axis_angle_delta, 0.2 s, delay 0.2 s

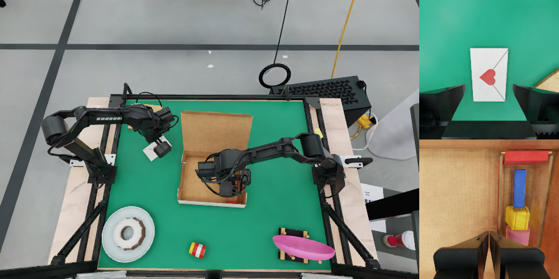R -31 -44 26, 0 0 -100, -6 -100 0, 0. L 118 251 48, 0 0 -100, 76 65 0, 77. Camera -284 9 1012, 40 1 -91, 1 -100 -1

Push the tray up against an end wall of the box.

right position: -0.1 -1.1 0.0; rotation: -0.91 0.37 -0.17 0.2
left position: 0.0 0.0 0.0; rotation: -0.34 -0.23 -0.91 0.1
